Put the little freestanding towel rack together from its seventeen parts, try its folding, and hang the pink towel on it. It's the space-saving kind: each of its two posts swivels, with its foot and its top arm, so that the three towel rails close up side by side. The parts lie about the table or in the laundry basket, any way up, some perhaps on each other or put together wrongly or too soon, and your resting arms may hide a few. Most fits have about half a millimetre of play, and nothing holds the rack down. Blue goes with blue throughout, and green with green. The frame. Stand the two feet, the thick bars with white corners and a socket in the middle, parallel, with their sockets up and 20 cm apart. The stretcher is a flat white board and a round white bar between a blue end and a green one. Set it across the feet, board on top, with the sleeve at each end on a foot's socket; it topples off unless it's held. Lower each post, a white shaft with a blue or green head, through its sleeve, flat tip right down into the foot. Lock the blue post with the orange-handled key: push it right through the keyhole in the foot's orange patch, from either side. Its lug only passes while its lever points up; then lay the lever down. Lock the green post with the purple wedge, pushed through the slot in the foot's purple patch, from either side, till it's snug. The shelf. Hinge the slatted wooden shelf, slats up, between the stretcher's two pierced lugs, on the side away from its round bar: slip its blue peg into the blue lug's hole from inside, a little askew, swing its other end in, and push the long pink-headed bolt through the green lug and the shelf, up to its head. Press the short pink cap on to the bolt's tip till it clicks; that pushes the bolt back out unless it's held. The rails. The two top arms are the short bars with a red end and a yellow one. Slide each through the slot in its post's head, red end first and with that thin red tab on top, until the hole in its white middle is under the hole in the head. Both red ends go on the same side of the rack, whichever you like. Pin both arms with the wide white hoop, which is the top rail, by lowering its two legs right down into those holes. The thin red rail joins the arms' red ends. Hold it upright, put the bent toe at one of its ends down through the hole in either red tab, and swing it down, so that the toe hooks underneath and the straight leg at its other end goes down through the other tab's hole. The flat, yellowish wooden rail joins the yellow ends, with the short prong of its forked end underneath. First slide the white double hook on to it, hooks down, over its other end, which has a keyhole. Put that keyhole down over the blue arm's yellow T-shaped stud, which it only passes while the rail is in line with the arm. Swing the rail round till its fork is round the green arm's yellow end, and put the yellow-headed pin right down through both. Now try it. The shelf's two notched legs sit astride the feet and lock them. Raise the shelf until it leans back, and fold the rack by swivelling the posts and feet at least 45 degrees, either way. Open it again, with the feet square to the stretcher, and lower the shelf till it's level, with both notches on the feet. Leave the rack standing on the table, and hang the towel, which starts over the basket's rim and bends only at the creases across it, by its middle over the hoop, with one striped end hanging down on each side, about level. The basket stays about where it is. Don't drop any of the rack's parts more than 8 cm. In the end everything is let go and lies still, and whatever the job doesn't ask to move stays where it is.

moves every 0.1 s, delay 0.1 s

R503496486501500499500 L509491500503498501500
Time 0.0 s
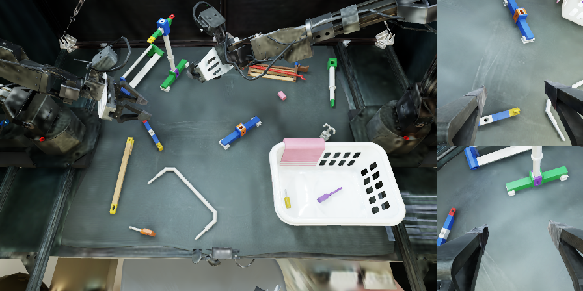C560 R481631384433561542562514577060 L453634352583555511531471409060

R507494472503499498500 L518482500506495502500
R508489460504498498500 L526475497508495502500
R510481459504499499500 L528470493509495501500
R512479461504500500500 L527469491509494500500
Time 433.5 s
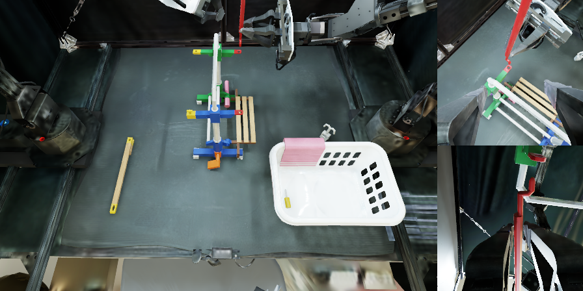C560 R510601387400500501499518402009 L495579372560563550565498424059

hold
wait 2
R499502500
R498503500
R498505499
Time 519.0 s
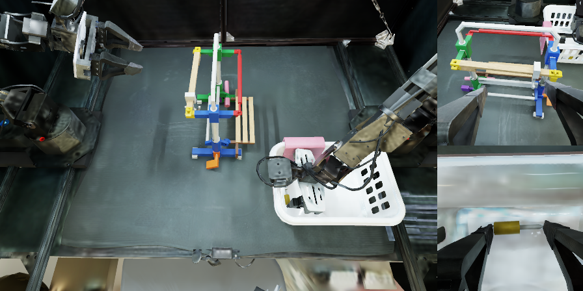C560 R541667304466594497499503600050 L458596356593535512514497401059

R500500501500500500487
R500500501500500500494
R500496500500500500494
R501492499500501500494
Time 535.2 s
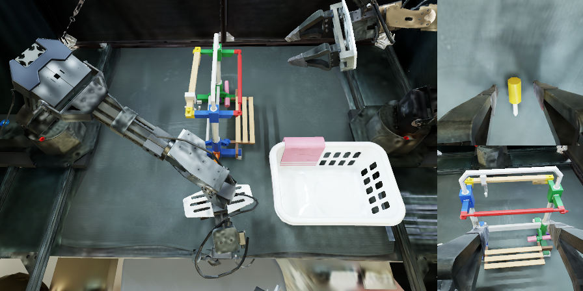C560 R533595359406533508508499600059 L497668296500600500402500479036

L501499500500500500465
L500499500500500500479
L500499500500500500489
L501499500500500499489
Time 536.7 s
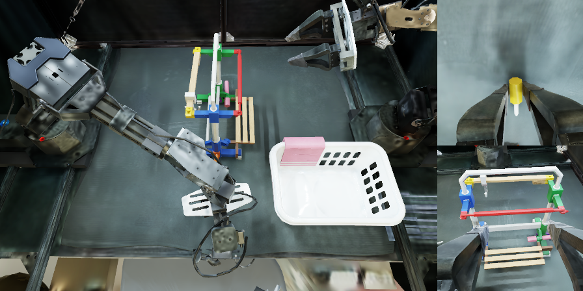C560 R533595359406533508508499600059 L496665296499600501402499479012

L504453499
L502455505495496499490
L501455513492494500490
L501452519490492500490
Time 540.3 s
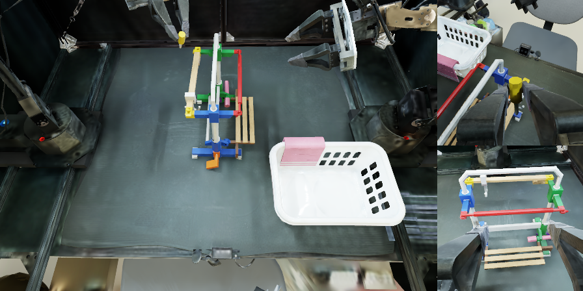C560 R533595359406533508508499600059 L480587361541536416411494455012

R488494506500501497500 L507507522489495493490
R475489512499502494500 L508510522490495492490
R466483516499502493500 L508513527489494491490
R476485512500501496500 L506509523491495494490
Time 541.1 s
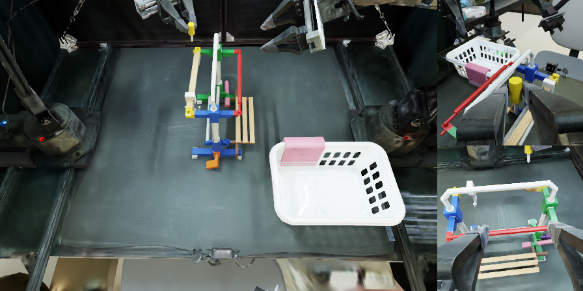C560 R519592366412546509511500599059 L484593376557511419418501443012

R478490519500504497500 L503516519493494495490
R474491523500505496500 L502523519494494494490
R471491526500506495500 L502527521494493495490
R479491520500504497500 L501520518494494496490
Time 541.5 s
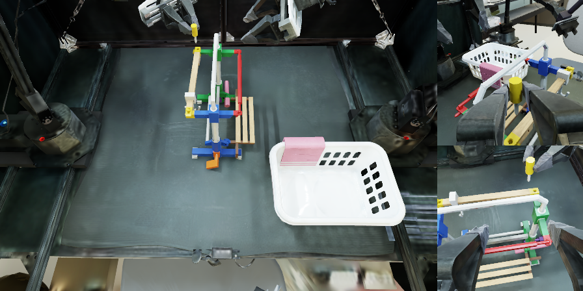C560 R509592373417554513516501599059 L484600383563503423423504437012

R483492518500504498500 L501511510496497498490
R485492518500504499500 L502504505497499499490
R487492516500504499500 L502502503
R489491514500503499500 L501501503
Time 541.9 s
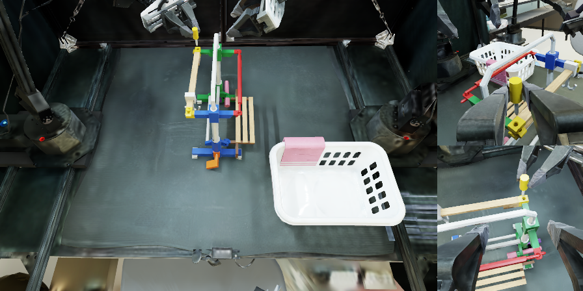C560 R503593379421559516520500598059 L484603386566500425425503434012

R491490512501503500500 L501501503
R493489510 L501501503
R494489509501502501500 L501500502
R494489508500502501500
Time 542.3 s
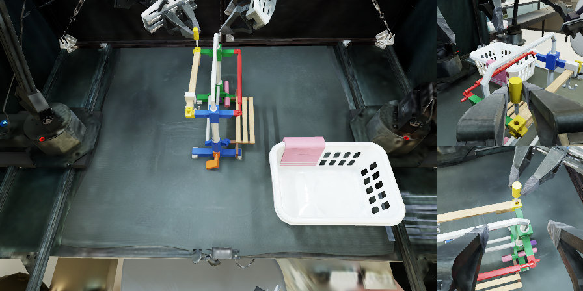C560 R500594382423561518522499597059 L485604386566499425425502434012

R495489508
R495488508500503502500 L500499502
R497489506
R498487504 L500498501
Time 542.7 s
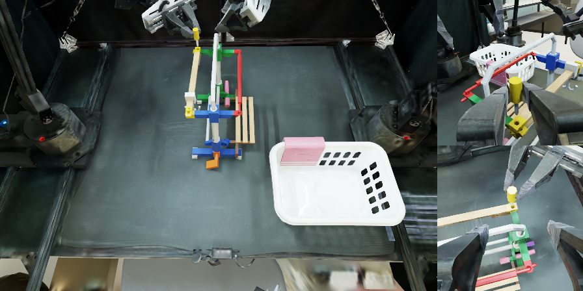C560 R498595384424563519524500597059 L485604386566498425425502434012

R499487502
R500486501
R500487501
R501487501
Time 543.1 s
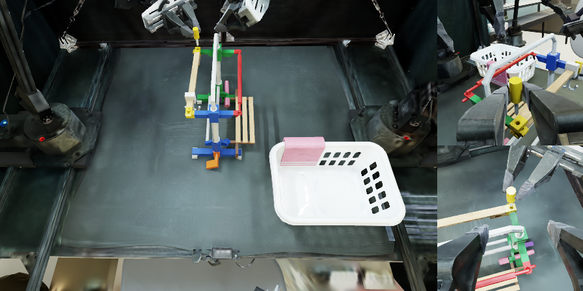C560 R498595385425563520525499597059 L485604386566498425425502434012

R500489500
R501490501
R501494500
R501494500
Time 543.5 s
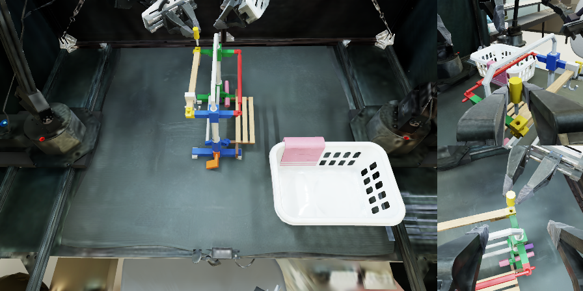C560 R498593385424561520525500597059 L485604386566498425425502434012

R500497501
hold
hold
hold
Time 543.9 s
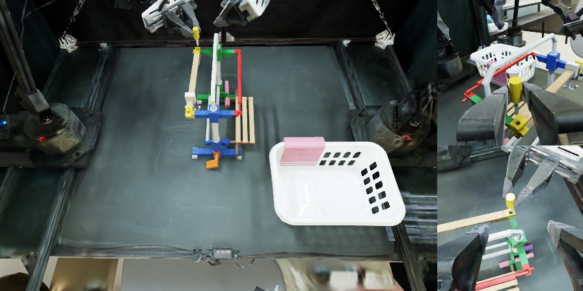C560 R498592385423561520525500597059 L485604386566498425425502434012

hold
L499503500
L499506501501500500490
L499507501
L499505500
L499503499
L499502499
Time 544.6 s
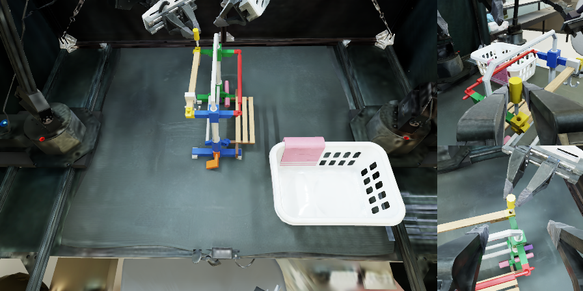C560 R498592385423561520525500597059 L485605387566498425425504434012

L499503500
L499503500
L500502499
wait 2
L500503499
L499504499501499501490
L499506500
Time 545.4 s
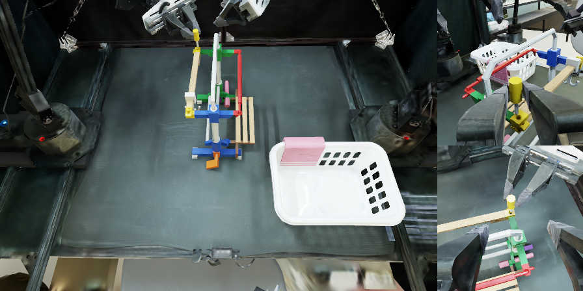C560 R498592385423561520525500597059 L484606387566499425425503434012

L500504500
L500503500
L499503500
L498502500
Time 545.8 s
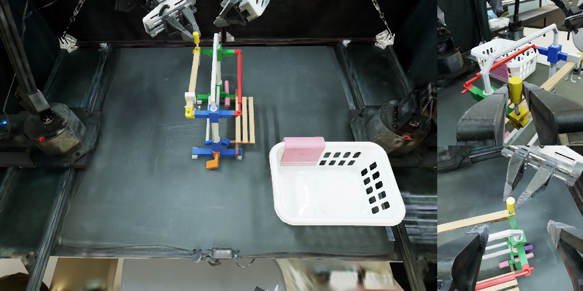C560 R498591385423561520525500597059 L484607387567500426426503433012

L498501500
L497501500
L497500500
L497499500
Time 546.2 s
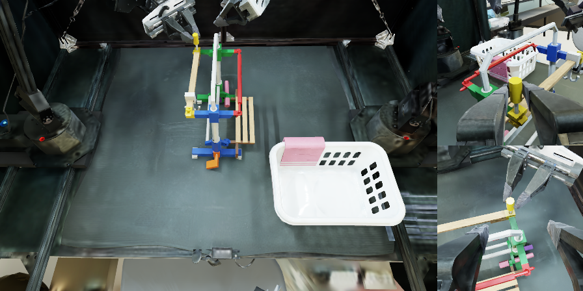C560 R498591385423561520525500597059 L484608387567500426426503433012

L498498499
L498498500
L499497499
L499497499
L499498500
L499498500
L499498500
hold
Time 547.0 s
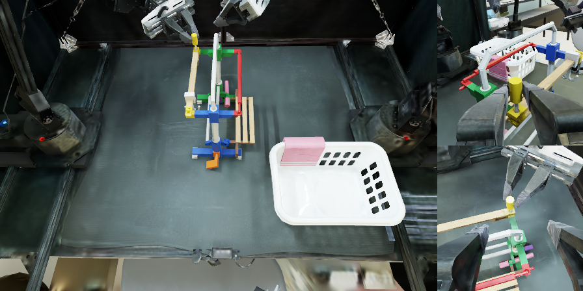C560 R498591385423561520525500597059 L483608387567500426426503433012

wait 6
L500501500
L501503501500499499490
L501505500
L501506501499498500490
L501507501
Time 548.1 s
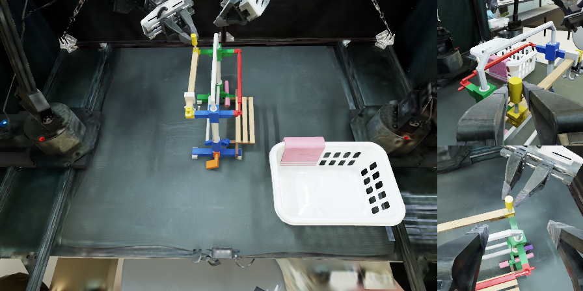C560 R498591385423561520525500597059 L483609386567500426426504433012

L501508501
L502509502
L502509502
L502510501
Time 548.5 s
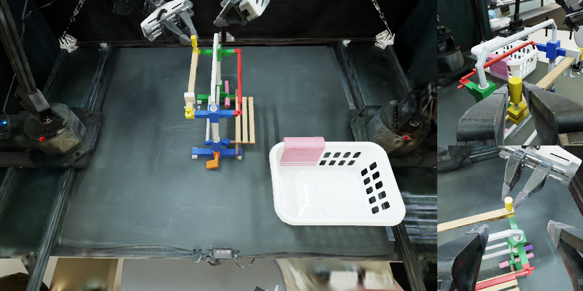C560 R498591385423561520525500597059 L483610386568499426427505432012

L502511502
L502509501
L502508501
L501506501
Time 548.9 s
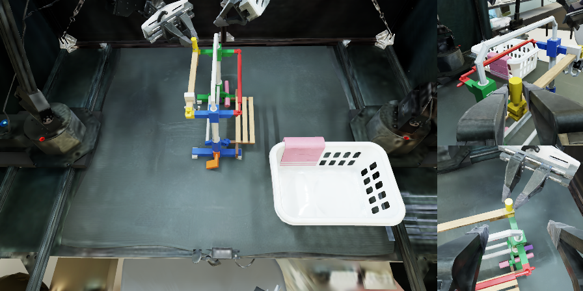C560 R498591385423561520525500597059 L483611386568499427427505432012

L502507501
L502507502
L502506502
L501504501
L501502501
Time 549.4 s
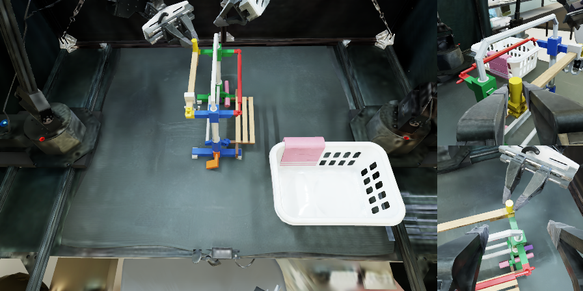C560 R498591385423561520525500597059 L483612386568499427427504432012

hold
hold
hold
hold
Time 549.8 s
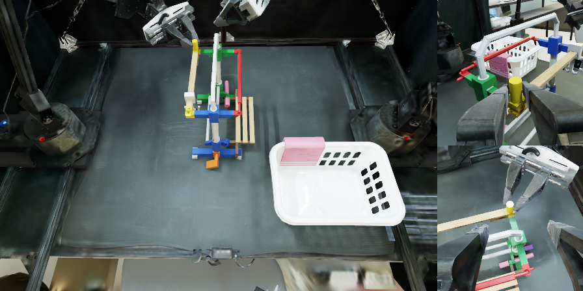C560 R498591385423561520525500597059 L483613387568499427427503432012

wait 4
L500500499500500500514
L500499500500500500510
L500499500500500500507
hold
hold
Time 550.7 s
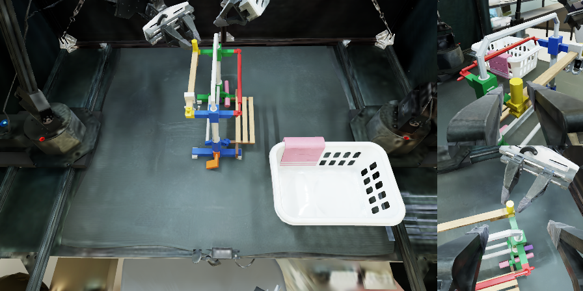C560 R498591385423561520525500597059 L483613387568499427427503432022

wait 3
L492494508
L484488518
L483495523502500504500
L487503523504499508500
L499519514506499514500
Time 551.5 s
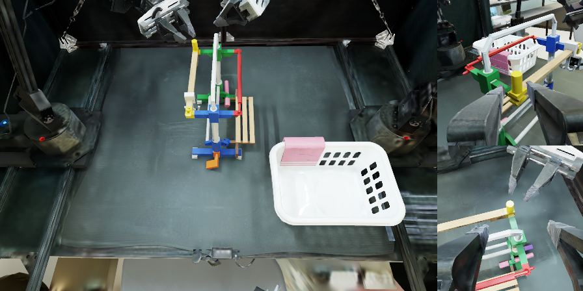C560 R498591385423561520525500597059 L479611392569502427427501431022

L509531507507499517500
L510529504505499514500
L512532502506499514500
L513536502507499515500
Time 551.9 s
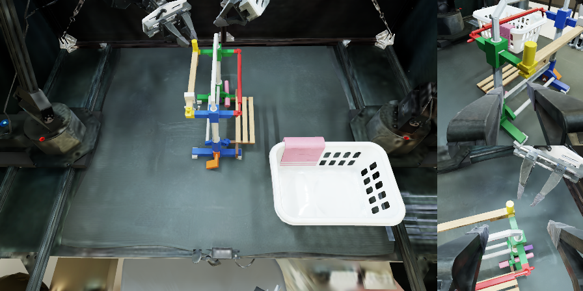C560 R498591385423561520525500597059 L481620396569518430429493429022

L512531502506499513500
L512533503507499513500
L512537505509498514500
L511532504508498512500
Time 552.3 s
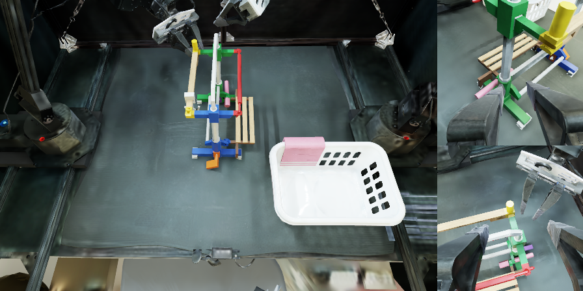C560 R498591385423561520525500597059 L484632397566535433433487427022

L511532505509498512479
L512535508511497513479
L510530507510497511491
L511531509511497511500
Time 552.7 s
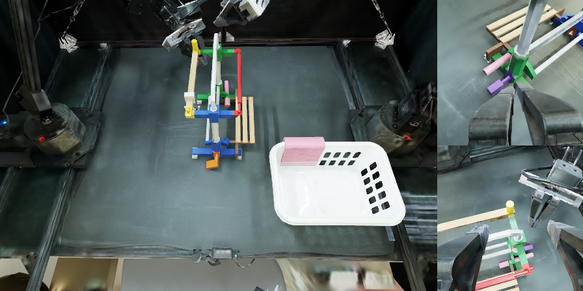C560 R498591385423561520525500597059 L488643400562552441438485423000

L512533512513496511500
L511528510511497509500
L511525509511498508500
L510522509511498507500
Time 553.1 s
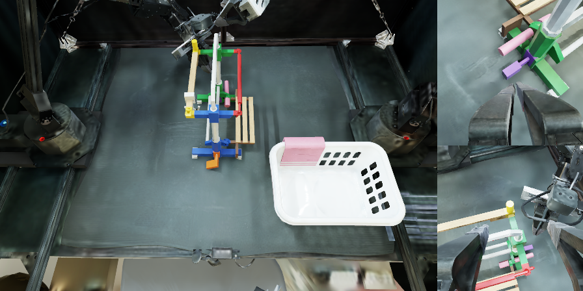C560 R498591385423561520525500597059 L491654404557566451444487418000

L510520509511498506500
L509516507509498505500
L507510505506499503500
L506508502506499502500
